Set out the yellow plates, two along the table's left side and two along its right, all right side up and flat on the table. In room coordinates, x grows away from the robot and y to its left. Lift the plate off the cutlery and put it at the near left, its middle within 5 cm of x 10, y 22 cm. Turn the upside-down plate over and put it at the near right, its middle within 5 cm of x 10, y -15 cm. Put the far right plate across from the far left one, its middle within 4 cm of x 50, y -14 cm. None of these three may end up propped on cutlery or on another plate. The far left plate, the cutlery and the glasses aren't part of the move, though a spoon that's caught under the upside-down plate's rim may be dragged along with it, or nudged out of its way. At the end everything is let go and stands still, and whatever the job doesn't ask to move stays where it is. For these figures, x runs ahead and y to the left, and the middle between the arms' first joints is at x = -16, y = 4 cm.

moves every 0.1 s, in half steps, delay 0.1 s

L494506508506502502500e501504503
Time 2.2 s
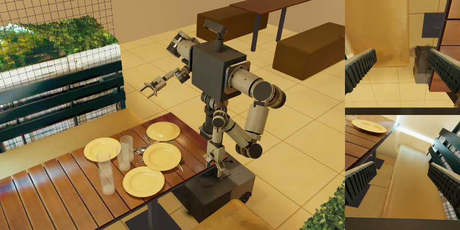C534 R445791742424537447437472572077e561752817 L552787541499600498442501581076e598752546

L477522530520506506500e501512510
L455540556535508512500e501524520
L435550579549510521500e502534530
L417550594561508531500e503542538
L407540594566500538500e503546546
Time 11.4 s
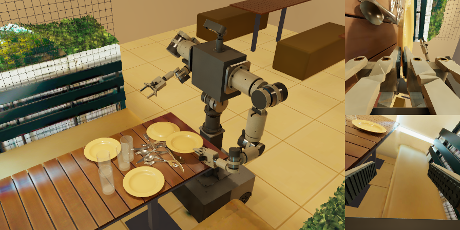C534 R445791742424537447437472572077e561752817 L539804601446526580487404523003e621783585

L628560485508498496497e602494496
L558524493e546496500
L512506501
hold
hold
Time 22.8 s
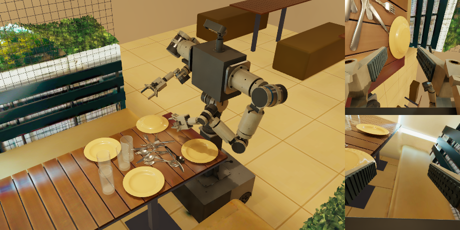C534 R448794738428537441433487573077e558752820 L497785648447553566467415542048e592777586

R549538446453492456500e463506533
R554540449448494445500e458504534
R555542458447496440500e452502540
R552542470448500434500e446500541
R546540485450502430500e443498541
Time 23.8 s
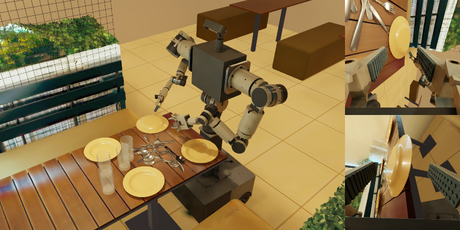C534 R467814730461530413497594534077e534751837 L497785648447553566467415542048e592777586

R493520524487510469500e473492515
R494512516493506481500e484496509
R498504506497502493500e493498503
hold
hold
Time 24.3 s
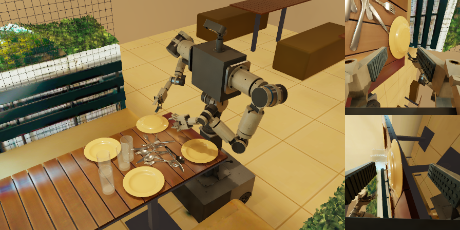C534 R466817733461531413513595528077e529750840 L497785648447553566467415542048e592777586

hold
hold
R499502490489488502460
R500506483477478506460
R500510483474476507460
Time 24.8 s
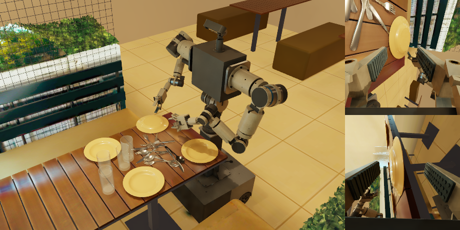C534 R466817732468522408509598520049e521754838 L497785648447553566467415542048e592777586

R501510481474476507477
R499510480474474507492
R496510481474474507500
R496510481476476508500
R499510480476476508500
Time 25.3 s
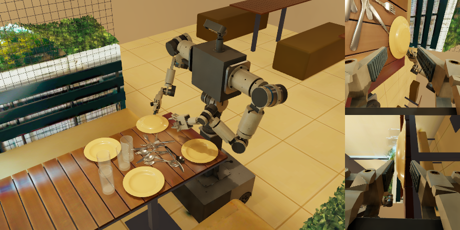C534 R466819727490496401501600495027e504766826 L497785648447553566467415542048e592777586

R498504474485486504500
R497500469
R499496473
R499496473
R499496473
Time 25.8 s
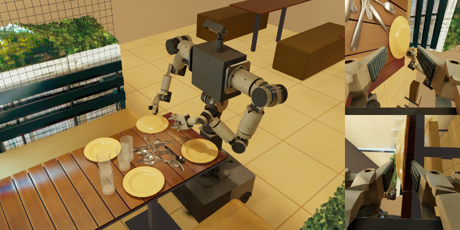C534 R466820720497489401500599489027e498773816 L497785648447553566467415542048e592777586

R497496479
R499498490500500500474
R499500497500500500474
R500500500500500500485
R500500500500500500494
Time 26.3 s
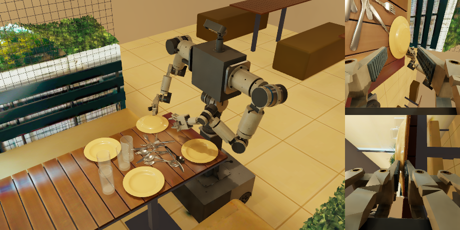C534 R466819717497489401500599489007e498773816 L497785648447553566467415542048e592777586

R499500502500500500494
R499500502500500500494
R500478500
R500456500
R499428502503500485495
R499406502507500471500
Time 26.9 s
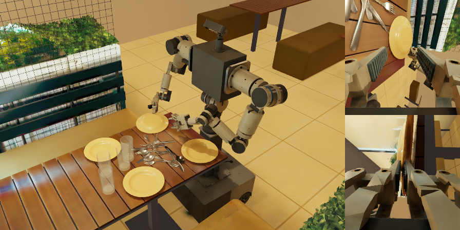C534 R465810716496491401505599490004e498767823 L497785648447553566467415542048e592777586

R502398504508498467500
R502398504508498467500
R501400503508498467497
R501400503506498466497
R502442501502498436497
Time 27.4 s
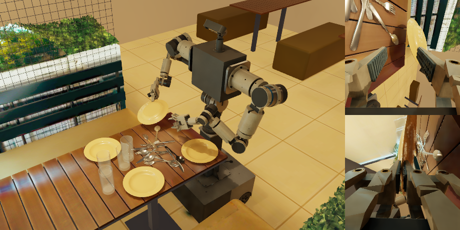C534 R465783717496500400537593498004e496749840 L497785648447553566467415542048e592777586

R502486501498498407497
R502500501495500400497
R500500500495500400497
R500500500496498398497
R500498500498498400497
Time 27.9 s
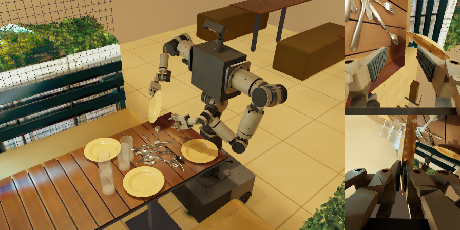C534 R465782717496500400597523496004e488741843 L497785648447553566467415542048e592777586

R500498500497500401497
R500500500497500401497
R501500498496500398497
R500498500496500398497
R500498500496500398497
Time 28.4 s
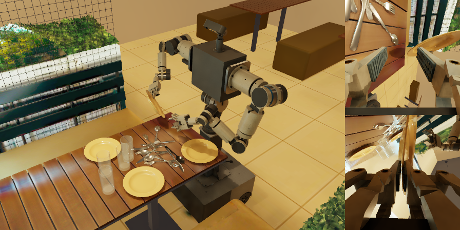C534 R466782717496500400573432497004e481737842 L497785648447553566467415542048e592777586

R500500500498500400497
R500500500497500401497
R500498500495500400497
R500498500496500445497
R500500500499500490497
